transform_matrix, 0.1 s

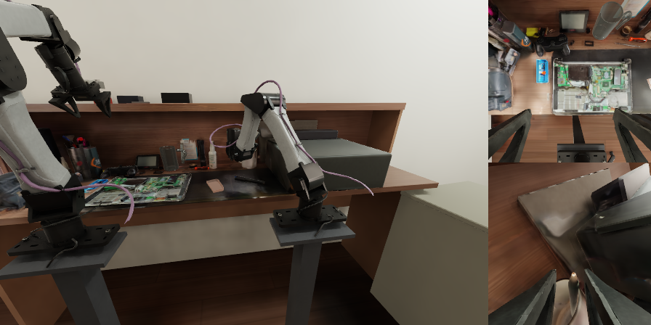R 489 -244 139, 70 -71 0, -64 -63 -44, 30. L 269 352 310, 48 0 -88, 0 -100 0, 90. Camera -395 -64 338, 94 -13 -32, -14 -99 0
right matrix: -0.316 -0.639 0.701 0.489 -0.308 -0.630 -0.713 -0.244 0.897 -0.441 0.002 0.139; gripper: 0.030
left matrix: 0.878 0.001 0.479 0.269 0.003 -1.000 -0.003 0.352 0.479 0.004 -0.878 0.310; gripper: 0.090

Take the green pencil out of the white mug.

right matrix: -0.294 -0.643 0.707 0.490 -0.298 -0.641 -0.707 -0.244 0.908 -0.419 -0.004 0.127; gripper: 0.025
